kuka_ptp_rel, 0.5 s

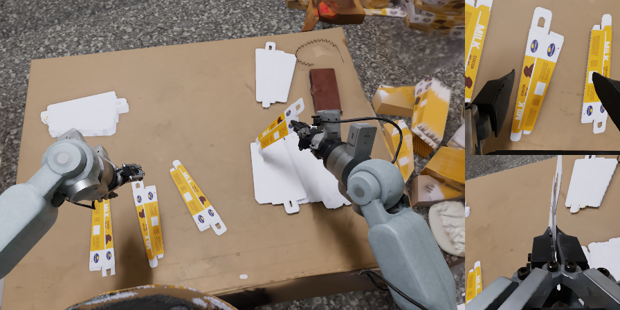R joints -60 55 29 109 62 -41 13, 577 -266 232, 83 25 -50, 9 -94 -33, 3. L joints 11 -47 30 -97 -140 21 -76, 511 158 144, 23 -13 -96, 34 -92 20, 70. Camera 103 -36 1051, 45 -7 -89, -16 -99 0

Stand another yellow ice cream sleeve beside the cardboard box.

R: PTP_REL {A1 29.11, A2 -27.33, A3 -30.95, A4 -13.73, A5 19.04, A6 -0.48, A7 6.22}
R: GRIP(0.0)
L: PTP_REL {A1 0.44, A2 12.91, A3 10.05, A4 -3.26, A5 15.32, A6 15.12, A7 15.61}
